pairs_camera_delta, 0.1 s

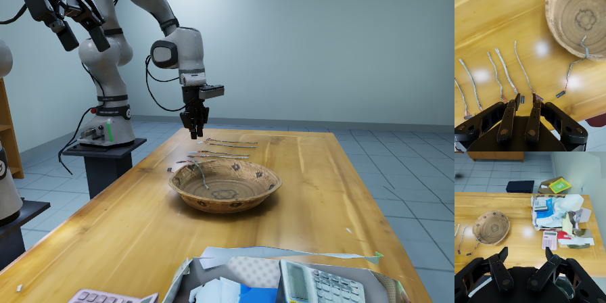R -218 -161 515, 43 88 19, -16 28 -95, 89. L -107 -59 1135, 5 96 28, -53 27 -81, 34. Camera 391, 0 -95 -31

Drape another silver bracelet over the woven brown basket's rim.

L: position x=+6 y=-8 z=+49 rotation rx=+0.8 ry=-3.9 rz=+0.8 grip=-1
